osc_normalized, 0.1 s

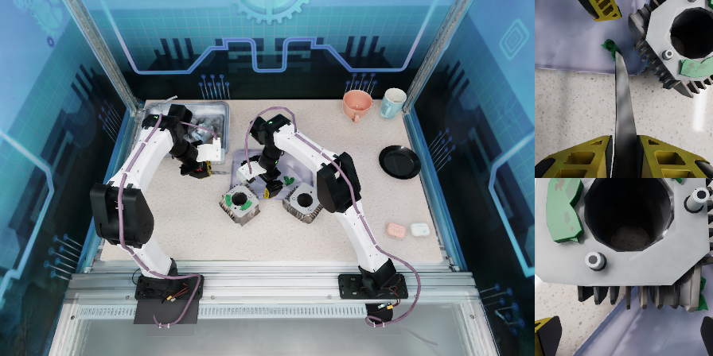R 307 44 87, -35 36 -86, 75 66 -4, 92. L 320 195 168, 5 -38 -93, -100 -5 -3, 17. Camera -169 2 960, 50 1 -86, 0 -100 -1

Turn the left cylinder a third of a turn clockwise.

[-0.004, 0.006, -0.014, 0.000, 0.000, 0.000, -1.00, 0.000, 0.000, 0.000, 0.000, 0.000, 0.000, 1.00]
